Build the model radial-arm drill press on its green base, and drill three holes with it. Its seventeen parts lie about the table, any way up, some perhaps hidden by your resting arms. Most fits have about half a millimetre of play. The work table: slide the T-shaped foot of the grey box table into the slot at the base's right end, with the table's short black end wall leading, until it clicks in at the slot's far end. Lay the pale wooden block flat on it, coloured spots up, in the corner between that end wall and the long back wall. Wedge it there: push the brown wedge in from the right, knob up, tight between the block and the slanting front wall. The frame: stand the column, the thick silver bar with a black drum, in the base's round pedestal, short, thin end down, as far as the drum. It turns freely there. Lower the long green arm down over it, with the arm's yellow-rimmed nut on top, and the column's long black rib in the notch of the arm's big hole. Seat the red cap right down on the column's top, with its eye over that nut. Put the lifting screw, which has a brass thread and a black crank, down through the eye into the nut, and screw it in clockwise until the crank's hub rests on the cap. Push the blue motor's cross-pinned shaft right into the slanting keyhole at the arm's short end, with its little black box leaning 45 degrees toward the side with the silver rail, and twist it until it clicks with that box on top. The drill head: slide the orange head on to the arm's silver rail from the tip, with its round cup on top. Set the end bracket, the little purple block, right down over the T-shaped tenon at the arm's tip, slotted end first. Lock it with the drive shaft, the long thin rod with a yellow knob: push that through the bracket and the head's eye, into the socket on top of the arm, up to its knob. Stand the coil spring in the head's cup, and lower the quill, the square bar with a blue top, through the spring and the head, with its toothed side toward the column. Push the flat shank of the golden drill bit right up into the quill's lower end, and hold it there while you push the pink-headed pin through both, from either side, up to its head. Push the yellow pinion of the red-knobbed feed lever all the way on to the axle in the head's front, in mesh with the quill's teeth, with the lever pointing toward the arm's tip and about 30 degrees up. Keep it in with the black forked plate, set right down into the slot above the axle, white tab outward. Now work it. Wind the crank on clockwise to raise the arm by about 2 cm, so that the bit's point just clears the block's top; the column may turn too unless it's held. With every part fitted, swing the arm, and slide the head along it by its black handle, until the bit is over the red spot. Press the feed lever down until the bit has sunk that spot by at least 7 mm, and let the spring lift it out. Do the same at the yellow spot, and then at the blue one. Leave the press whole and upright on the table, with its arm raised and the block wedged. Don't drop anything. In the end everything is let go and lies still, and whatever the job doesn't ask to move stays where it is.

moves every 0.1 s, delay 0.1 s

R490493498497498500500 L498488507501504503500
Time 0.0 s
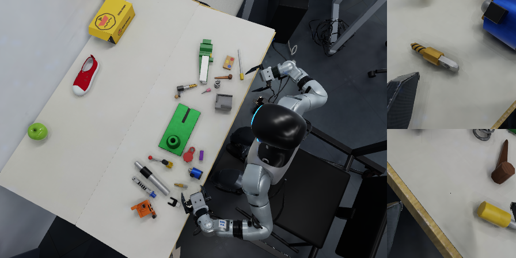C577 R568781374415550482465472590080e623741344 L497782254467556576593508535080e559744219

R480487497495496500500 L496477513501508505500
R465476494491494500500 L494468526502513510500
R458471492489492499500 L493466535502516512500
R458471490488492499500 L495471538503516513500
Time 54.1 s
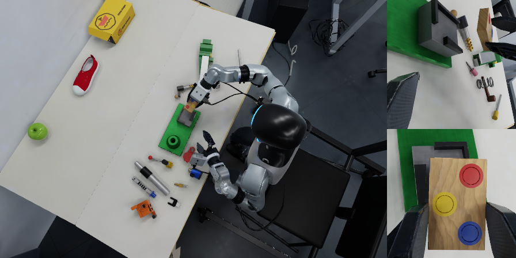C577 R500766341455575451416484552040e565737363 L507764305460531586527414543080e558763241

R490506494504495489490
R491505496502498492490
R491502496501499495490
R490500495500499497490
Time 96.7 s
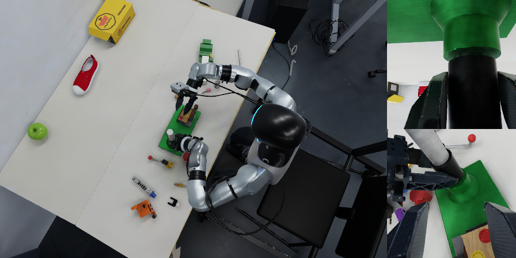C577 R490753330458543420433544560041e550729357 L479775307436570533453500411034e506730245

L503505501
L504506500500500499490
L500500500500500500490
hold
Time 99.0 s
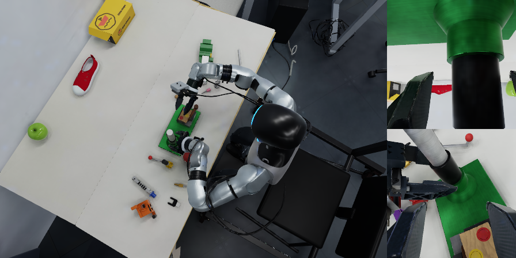C577 R490754332454545423436543564049e552730358 L481774306436569534452499412058e507729243

R505503512503515499500 L515464487501505500500
R505501510503514499500 L513466489500507500500
R504501510502514500500 L512467488500509500500
R505501512502515500500 L511466487499510500500
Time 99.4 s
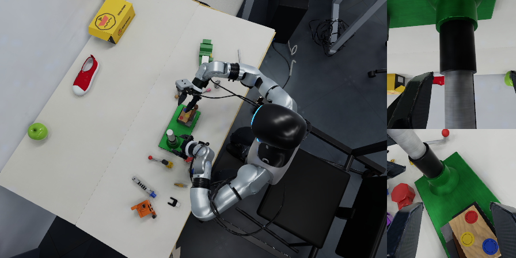C577 R492756336441549436451541577049e559735361 L485760299438569538446498416058e510719235

R504501512502514500500 L508468486499509500500
R505501513503515500500 L507471483499509499500
R505502514503516500500 L504473477499509498500
R505502513503514499500 L502476478499508499500
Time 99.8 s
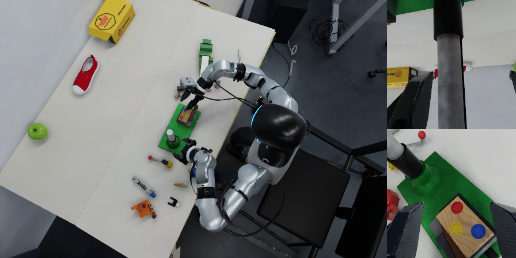C577 R494758340431552450466538586049e563739362 L487749292442569543438496421058e519708228

R504501512503514500500 L498483475500504498500
R505503513503515499500 L493487470501500498500
R506503512502514499500 L489489468501497499500
R506502514503515500500 L486497468502495500500
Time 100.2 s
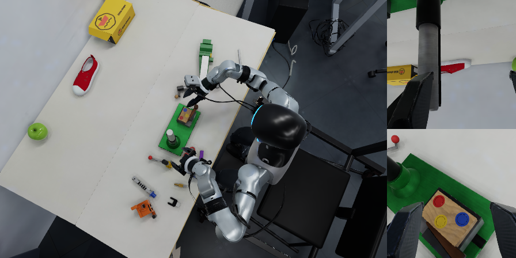C577 R495759344425555463480535591049e566744360 L485745283443569544437498422058e529701223

R506504515503516499500 L483504465502491499500
R506504513503514499500e510509498 L481506465502490500500
R506504513503514499500e511506500 L480511468502490500500
R507506514503515499500 L478517468502490500500
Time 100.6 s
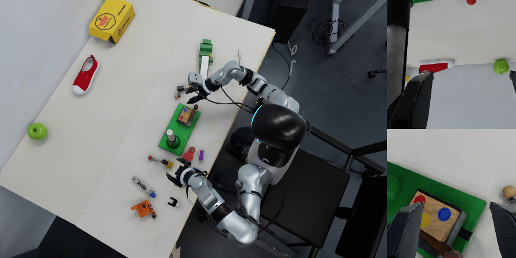C577 R497760349420557480498530595049e568748358 L481746274440569541444501417058e535699222

R506506508502513500500 L479518470502490500500
R506505513503516500500 L485511479501493501500
R507505517504520499500 L492504489500496501500
R508507519504522499500 L496501495
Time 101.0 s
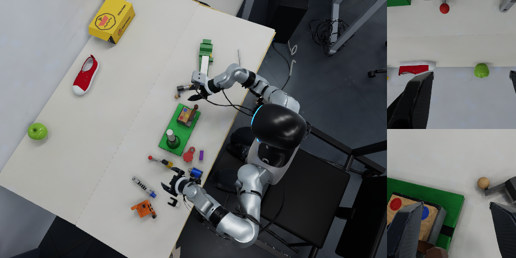C577 R498762353419558498516526595049e570751357 L476751267437568537451502413058e535699222

R509507520504522499500e508511491 L497501496
R509508521505522499500e507510491 L497501496
R509508519505522499500 L497500496
R509509518505522498500 L498500497
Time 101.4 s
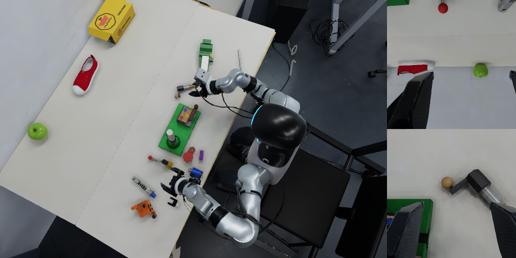C577 R500764359422558522541522589049e571755353 L475751267437568537451502413058e535699222

R510509520506523498500 L499500498
R510510520506523498500
R511510521506523498500
R511510521506523498500
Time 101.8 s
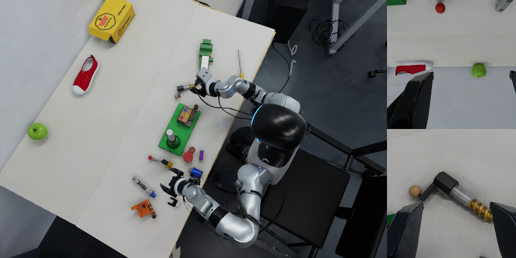C577 R503766365432557545563516576049e571758348 L475751266437568536452502412058e535699222

R511510521506523498500
R511511520506523497500
R512511520506522497500
R511510520506522497500
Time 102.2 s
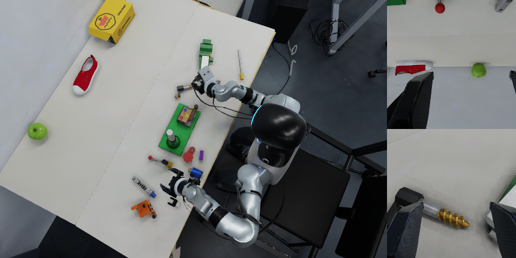C577 R505769372448555565582511556049e569760344 L475751266437568536452502412058e535699221

R511509520507522498500 Le501505497
R510509519507523498500 Le501505497
R511509519507523498500e487501484 L501503499
R511508519507522498500e485500484 L502505499
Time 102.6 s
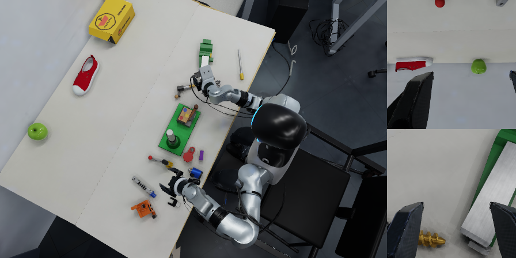C577 R507772379468552579594507533049e565760340 L475751266437569536452502412058e535700221

R513507521507523497500 L500499502
R512506521508521497500 L499497502
R510506516507518498500 L500498502
R509505512506514498500
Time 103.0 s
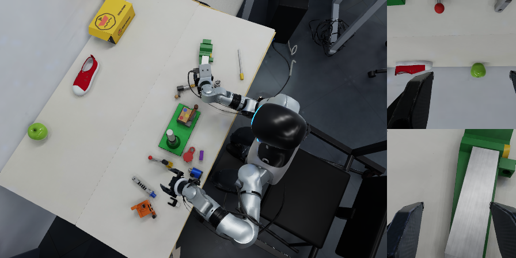C577 R510775385491548587600504509049e560758337 L475751266437568536452502412058e535700221

R505502506504508498500
R504501504504507498500e492497491
R503501504504507499500e491497490
R504501507505508499500
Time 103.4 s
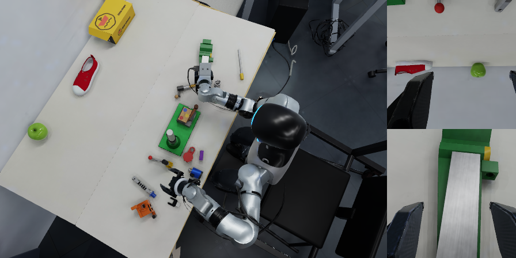C577 R512776387501546589600502497049e557756336 L475751266437568536452502412058e535700221

R505500510505508498500
R503501507505507498500
R501500504504504499500
R501498502504502499500
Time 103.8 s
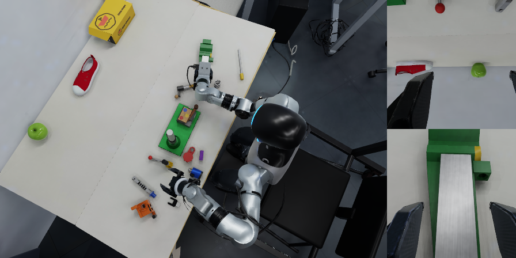C577 R513778390511545589599502487049e554754336 L475751266437568536452502412058e535700221

R499496501504499499500
R498495500504499499500
R498495500503498499500
R498495499503498499500
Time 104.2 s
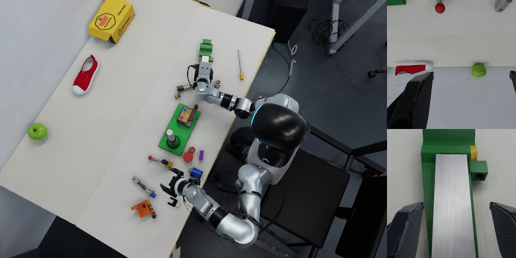C577 R514778391512544589599502486049e553754336 L475751266437568536452502412058e535700221

R498495499503498500500
R499498500
hold
hold
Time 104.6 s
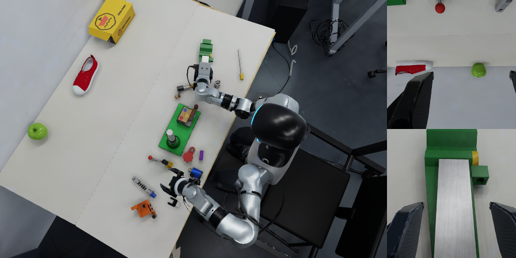C577 R513777391511542590599502487049e554754336 L475751266437568536452502412058e535700221

hold
R500502502
R501503505
R501504508
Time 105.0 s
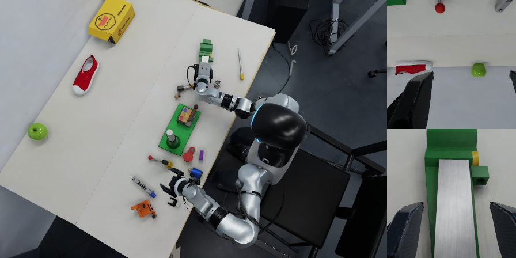C577 R513777391511542590599501488049e554754336 L475751266437568536452502412058e535700221

R501503509
R500502506
R500503506
R500503507
